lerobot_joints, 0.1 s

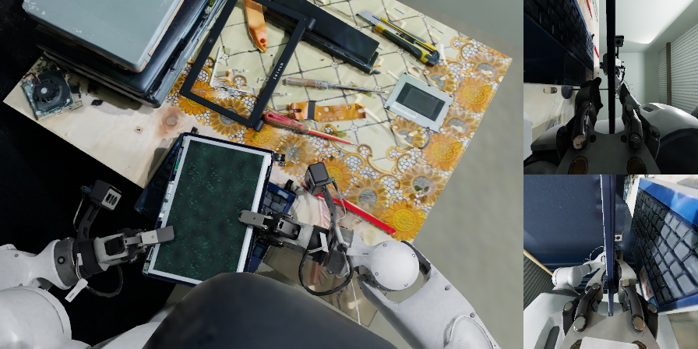R joints -23 -55 -3 -98 60 -14 33, 282 127 91, -19 98 0, 0 0 -100, 11. L joints -17 49 71 -130 -33 -41 -26, 193 217 90, 73 -68 0, 0 -1 100, 30. Camera 179 30 843, 23 14 -96, 52 -85 0
{"right_j1.pos": -23.3, "right_j2.pos": -55.4, "right_j3.pos": -3.1, "right_j4.pos": -97.8, "right_j5.pos": 59.6, "right_j6.pos": -14.5, "right_j7.pos": 33.1, "right_grip.pos": 9, "left_j1.pos": -16.5, "left_j2.pos": 48.5, "left_j3.pos": 70.8, "left_j4.pos": -129.8, "left_j5.pos": -32.8, "left_j6.pos": -41.2, "left_j7.pos": -26.2, "left_grip.pos": 25}

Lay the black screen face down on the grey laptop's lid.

{"right_j1.pos": -23.3, "right_j2.pos": -55.4, "right_j3.pos": -3.1, "right_j4.pos": -97.8, "right_j5.pos": 59.6, "right_j6.pos": -14.5, "right_j7.pos": 33.1, "right_grip.pos": 0, "left_j1.pos": -16.5, "left_j2.pos": 48.5, "left_j3.pos": 70.9, "left_j4.pos": -129.8, "left_j5.pos": -32.8, "left_j6.pos": -41.2, "left_j7.pos": -26.1, "left_grip.pos": 22}
